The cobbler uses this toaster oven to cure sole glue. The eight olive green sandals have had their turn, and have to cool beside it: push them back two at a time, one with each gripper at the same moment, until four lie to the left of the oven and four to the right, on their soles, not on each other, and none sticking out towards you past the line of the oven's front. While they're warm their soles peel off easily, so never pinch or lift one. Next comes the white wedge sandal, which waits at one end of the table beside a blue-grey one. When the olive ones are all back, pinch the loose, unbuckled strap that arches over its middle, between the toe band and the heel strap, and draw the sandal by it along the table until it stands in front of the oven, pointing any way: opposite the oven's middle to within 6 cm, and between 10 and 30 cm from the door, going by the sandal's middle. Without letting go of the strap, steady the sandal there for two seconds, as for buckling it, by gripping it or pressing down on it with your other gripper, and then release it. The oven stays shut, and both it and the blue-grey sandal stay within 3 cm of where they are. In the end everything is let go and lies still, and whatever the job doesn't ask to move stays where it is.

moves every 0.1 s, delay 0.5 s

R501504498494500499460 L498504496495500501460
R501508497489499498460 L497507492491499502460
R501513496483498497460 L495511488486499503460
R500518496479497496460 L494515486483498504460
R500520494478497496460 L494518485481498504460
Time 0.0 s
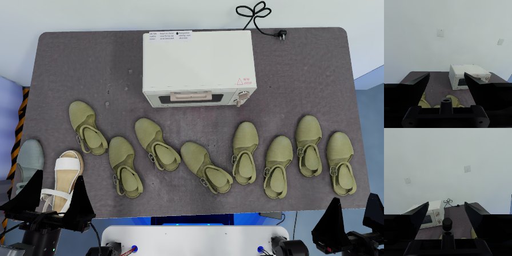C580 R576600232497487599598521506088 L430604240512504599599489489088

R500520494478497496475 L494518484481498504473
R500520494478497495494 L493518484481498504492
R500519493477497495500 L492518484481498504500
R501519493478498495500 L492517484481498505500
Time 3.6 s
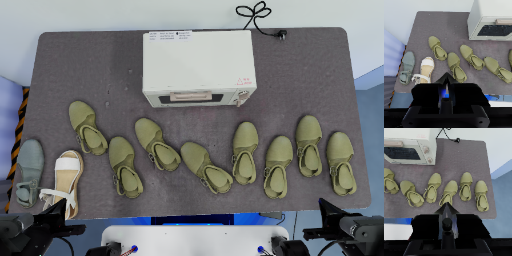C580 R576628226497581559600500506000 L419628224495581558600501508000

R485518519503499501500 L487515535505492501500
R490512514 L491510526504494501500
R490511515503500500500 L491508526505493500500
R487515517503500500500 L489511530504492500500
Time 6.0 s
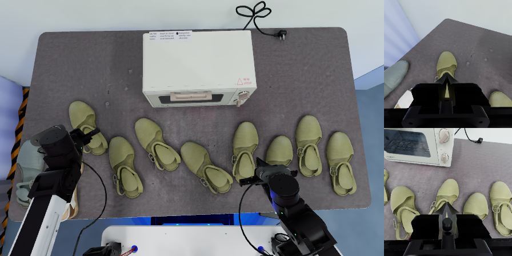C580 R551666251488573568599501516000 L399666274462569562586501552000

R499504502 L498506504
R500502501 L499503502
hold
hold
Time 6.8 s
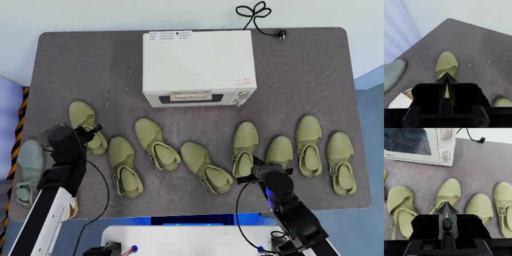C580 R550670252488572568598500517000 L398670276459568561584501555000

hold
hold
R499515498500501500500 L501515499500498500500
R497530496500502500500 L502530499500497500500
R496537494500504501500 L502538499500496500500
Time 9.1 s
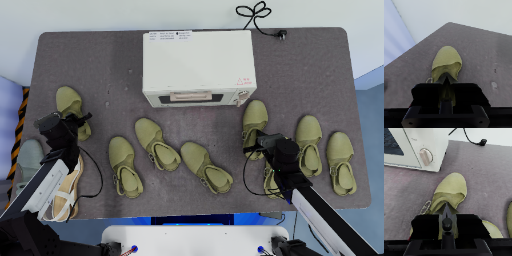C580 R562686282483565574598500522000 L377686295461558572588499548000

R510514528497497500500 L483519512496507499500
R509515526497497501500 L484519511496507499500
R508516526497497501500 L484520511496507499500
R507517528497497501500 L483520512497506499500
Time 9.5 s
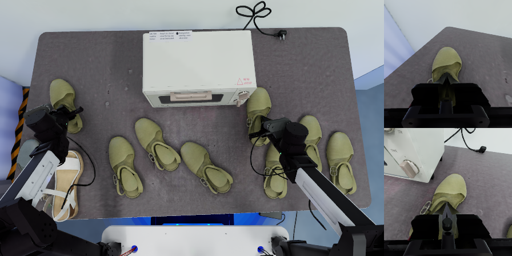C580 R566686296479562576596500526000 L368686303466556575591499542000

R506517527496497501500 L484520512497506498500
R505518527496497501500 L484520513497506498500
R503518528496497501500 L484520514497507498500
R502519527496497501500 L485521513497506499500
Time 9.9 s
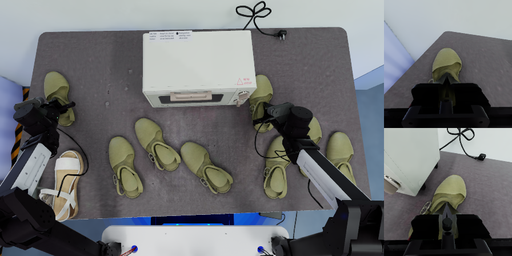C580 R569686308476559577595499530000 L361686310470553579594500535000

R501519527497497502500 L485521513498506499500
R500519528498497502500 L485521515498507498500
R499519527498497502500 L485521514498507498500
R498520522497497502500 L488522510497505498500
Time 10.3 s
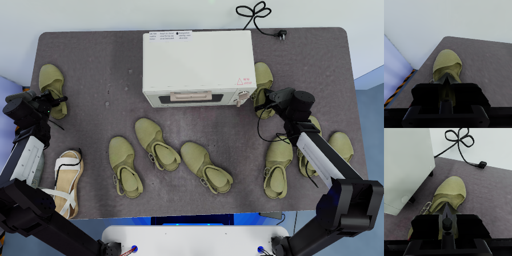C580 R570686322473556578594499534000 L353686318475549583596500529000

R498520518497498502500 L490522509496504498500
R499498507496499501500 L496500503495503497500
R500477498494499501500 L500479496494502497500
R501467481495500501500 L514467482494501498500
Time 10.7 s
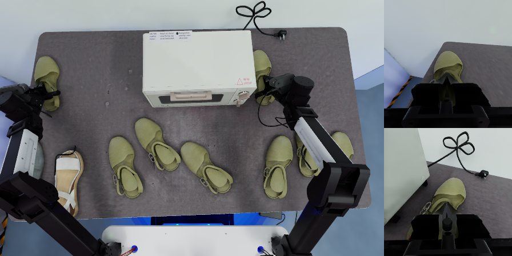C580 R570686338468551580593499538000 L345686327481544588598501520000

R501462470 L527458471496500499500
R502476467 L531466471498501500500
R502489470 L529480474499501500500
R501494471 L528493475497500499500
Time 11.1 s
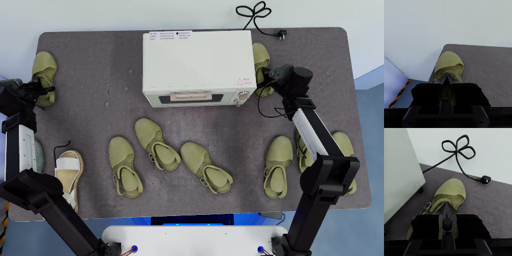C580 R569685343467551579592500539000 L342685330484545588598500518000

R500494480 L518495482
R500494480 L517491483
R501497475 L522493478499500500500
R501496471499500501500 L527494475
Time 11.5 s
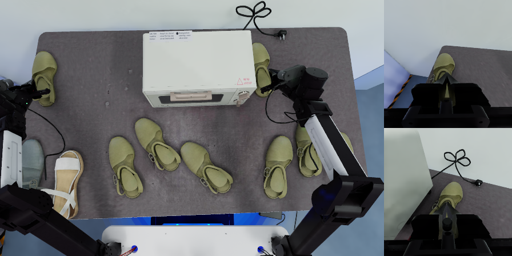C580 R571672331468553578592500538000 L353672319485551585598499518000

R500496480 L519493484499501500500
R500497480499501501500 L518494483
R502500474498503500500 L522497477498500499500
R503499470497504500500 L528496474498500499500
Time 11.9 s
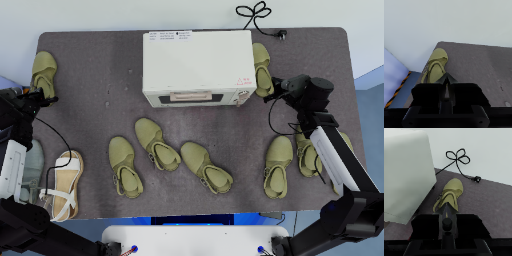C580 R571670323468553578592500538000 L360671311485554583598499519000

R502498480498504501500 L520495483
R502500480498504501500 L519496483499500500500
R503502474497504501500 L521498478
R503501470496505500500 L527497474498500500500
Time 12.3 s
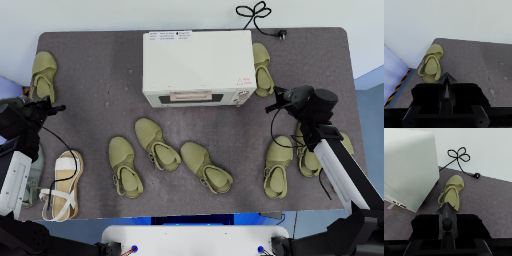C580 R572669312469555578593500537000 L370670301485557581598499519000

R502500479497504501500 L520496483
R502502479497504501500 L518497482499500499500
R501503473496504501500 L522500476498499499500
R502502469496504501500 L528499473497500499500
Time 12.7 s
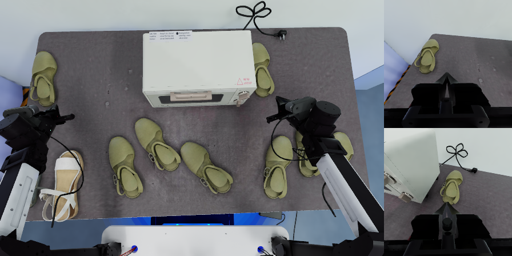C580 R573668303473557578595501532000 L379669293484559579598500520000

R501502478497503501500 L520498482
R501503478497504501500 L519499481498500499500
R502503473496505500500 L522501476498499499500
R502502469496505500500 L527500473497499499500
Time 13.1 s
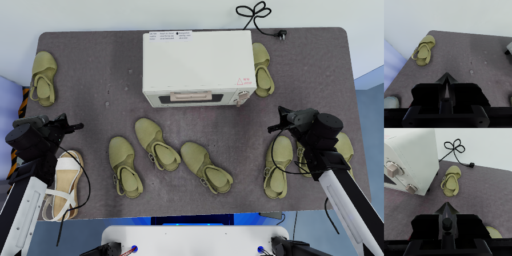C580 R575668295478559577596501527000 L386669286484561578598500520000

R501503478497503501500 L519500481
R501504478496503501500 L519500480498500499500
R501504474496504501500 L522501475498500499500
R502503469496505501500 L527501472497500499500
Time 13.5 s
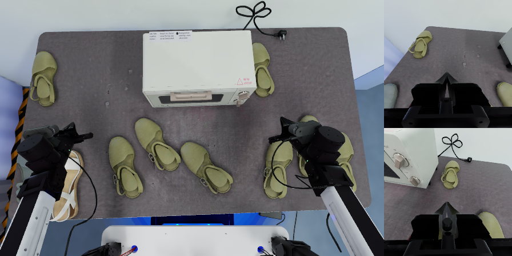C580 R576668285482562577597501522000 L395669278484563576598500520000

R501503477497504501500 L519501481
R501503477496504501500 L519501480497499499500
R501504473496504501500 L522501476497499499500
R501504469496505501500 L526502472497499499500
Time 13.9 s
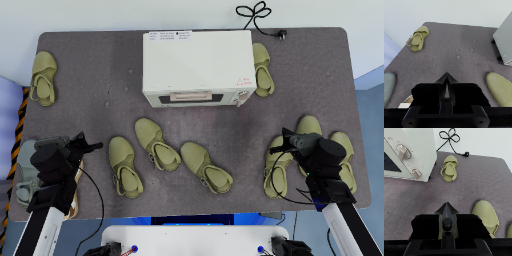C580 R577668276486564575598500518000 L404669270484565574598500521000

R501504477497504501500 L517502479
R501503477496504501500 L517502479498499499500
R501503473496504501500 L522501475497499499500
R501504469496505501500 L525502472497499499500
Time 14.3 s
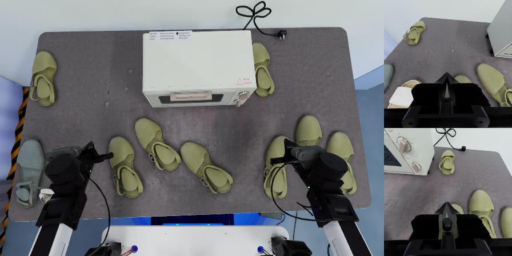C580 R578668266490567574599500513000 L413669262484567572598500521000

R501504477496504501500 L517502479497498499500
R501504480496503501500 L513502482497498500500
R501503482497503500500 L512501484
R500503483497503500500 L511501484
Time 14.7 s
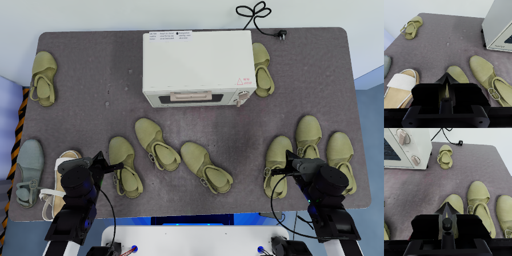C580 R579669256494569572600501508000 L422670254485569571598500521000

R500503486498502501500 L509501487498498499500
R500502488498502501500 L507500489
R500501490 L506500491
R500501492 L504499493
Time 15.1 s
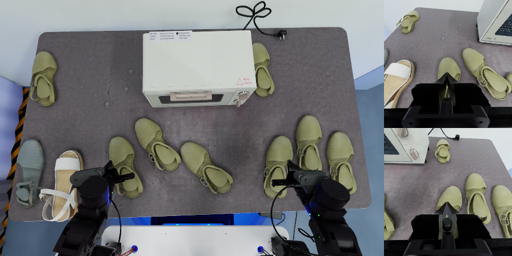C580 R580669247498571570600500503000 L431670246485571568598501521000

R500502492 L504500493
R500501492499502501500 L504500493
R500501493 L504500493
R500501495 L502499495
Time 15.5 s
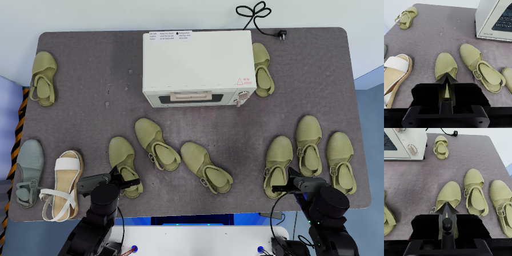C580 R580670243500572569600499501000 L434671242485572567598501522000

R499501496 L500499497
R499501498 L499499498
L499499499
L499499499
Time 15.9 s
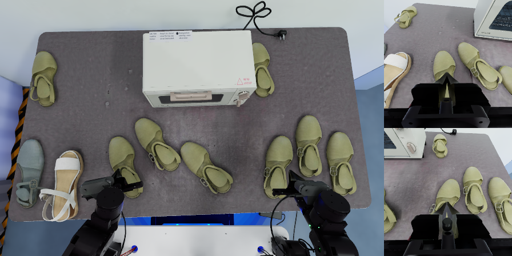C580 R581670241501573569600499500000 L436671240485572567598500522000

L499499499
L499499499
L499499499
hold
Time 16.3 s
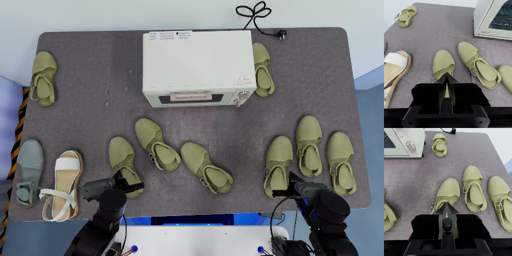C580 R581670240501573568600499499000 L437671239484573567597500522000

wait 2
R498514497499501500500 L500514498499499500500
R496529495498503500500 L501529496
R496536494498504500500 L503537495
R499520499501503500500 L503521499
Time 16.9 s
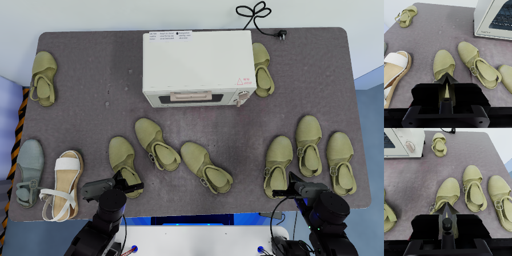C580 R581670240501573568600500499000 L437671239484573567597501523000

R501515504503502500500 L501518505
R502517508503501500500 L500523507
R504515520503500500500 L491520517
R505507532504499499500 L484511526501501499500
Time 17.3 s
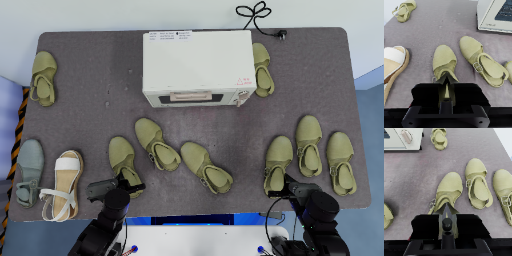C580 R579678237501576565600500498000 L437678237483574565597502523000

R503506520 L488510514
R504506519500496500500 L489509514498504501500
R506506525500495500500 L484509519497503501500
R506505526500495500500 L483508520497503501500
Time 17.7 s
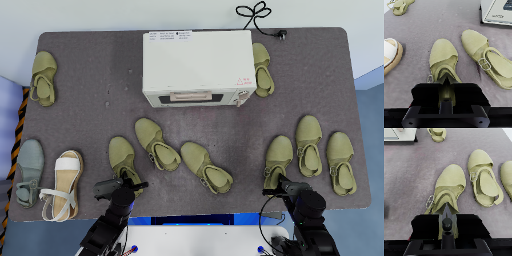C580 R579686239503574567600501495000 L436686239482572567597501525000

R507506525499495499500 L483509520497504501500
R508506528499495499500 L481509523498504500500
R509506530500495499500 L480509525498503500500
R506506517499497500500 L488509513497503500500
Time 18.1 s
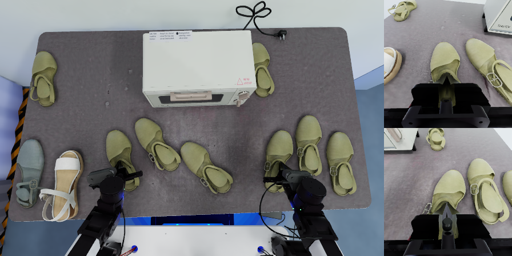C580 R581686252501571571600501498000 L429686250482569570597499526000

R506507517499497500500 L488510513497503501500
R508509523498496500500 L484511519498503501500
R510507531500495499500 L479511525
R506509516498497499500 L487511514497502500500
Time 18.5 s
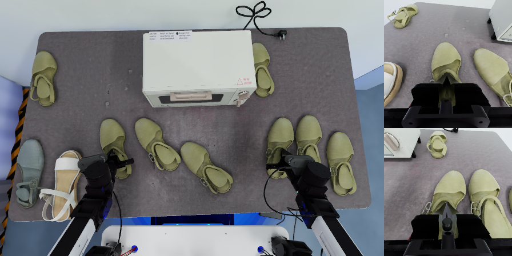C580 R584686264497569573600501503000 L421686261483568571597499524000

R506509516498497500500 L488512513497502500500
R508510523498496500500 L484512519498502500500
R510511529499496500500 L480513524
R506511515498497500500 L487513512497502499500
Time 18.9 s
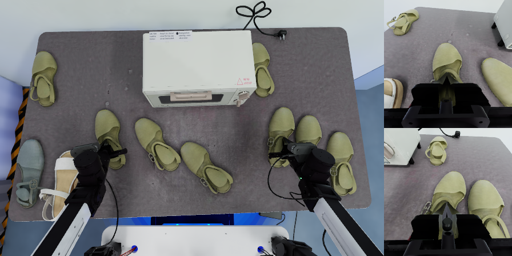C580 R586687273494567574600501507000 L415686269483566573597500523000

R506512515497497500500 L488513512497502499500
R508512522497496500500 L484514519497502500500
R510513528498496500500 L479514524498502500500
R506514515497497500500 L487514512497502500500
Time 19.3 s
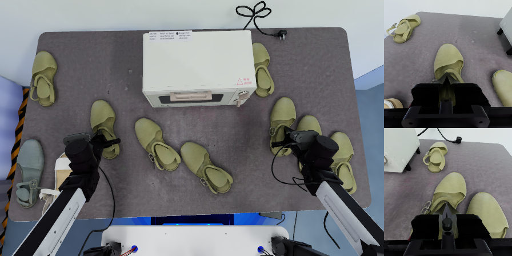C580 R589687286490564576599501512000 L407686280483564575597500522000

R506514514497497500500 L487515512497502500500
R507515521497497500500 L484516519497502499500
R509515528497496500500 L479516524497502499500
R506516515496498500500 L487517512496501499500
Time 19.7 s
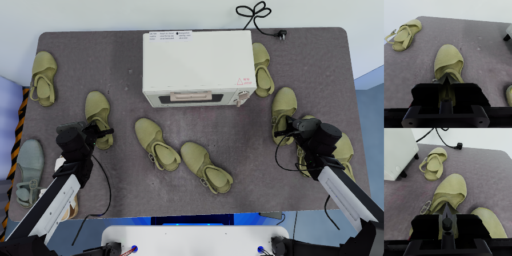C580 R591686295487562577599501516000 L402686288484562576598500521000

R505517514496497500500 L488518511496501499500
R506517521496497501500 L484518518497502499500
R508518527497496501500 L480518523497502499500
R505518514496498501500 L487519512496501499500
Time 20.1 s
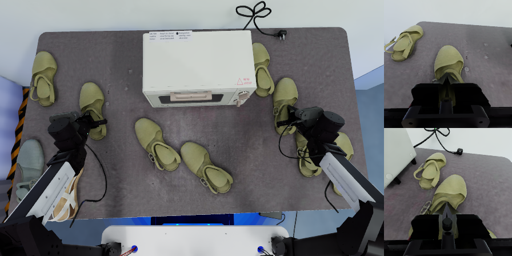C580 R593686305483560578598500521000 L395686297484560579598500520000

R505519514496498501500 L488520512496501499500
R505518522497497501500 L485519519498501499500
R506519528498496501500 L480520523498501499500
R504520515496497500500 L487520511497501499500
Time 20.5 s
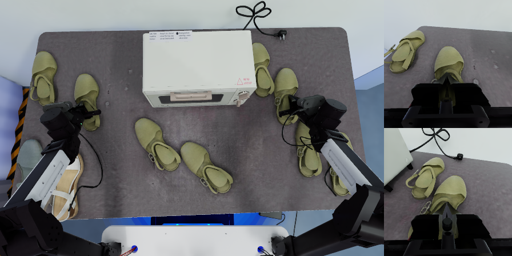C580 R595686318479557579597500526000 L387686308485557581598500519000

R503520515497497501500 L488521512497502499500
R504519522498497502500 L484520520499502500500
R504519528499496502500 L480520524500501499500
R503520515497498501500 L487521512
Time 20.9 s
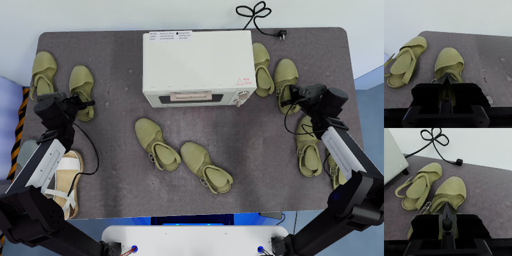C580 R596686328475554580595500530000 L380686317485554583598500518000

R502521511497498501500 L490521509497501499500
R502520515497498501500 L490521513497501499500
R501498509497499501500 L492500507497501499500
R500477499495500501500 L497478498495501498500
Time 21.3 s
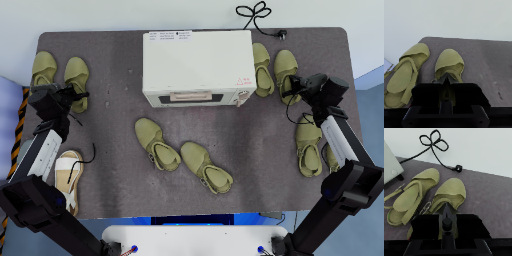C580 R597686337471551581594500534000 L375686325485550585599500517000

R502473489495502501500 L509472489496500498500
R503474484498504500500 L519470485498499499500
R503484480497506500500 L525478483498498499500
R504495486497505500500 L521490488497499499500
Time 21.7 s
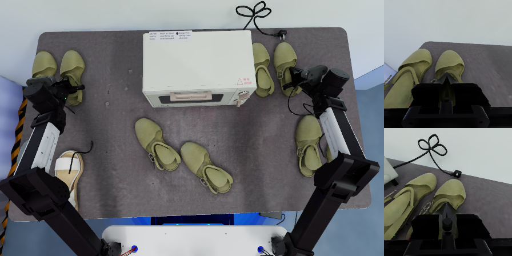C580 R598686345468549581593500537000 L370686332485548587599500517000

R504494485498505500500 L522494486498499499500
R504494479498506500500 L524497480498498499500
R506490477498507500500 L529494479498497499500
R505491485499505500500 L522492487
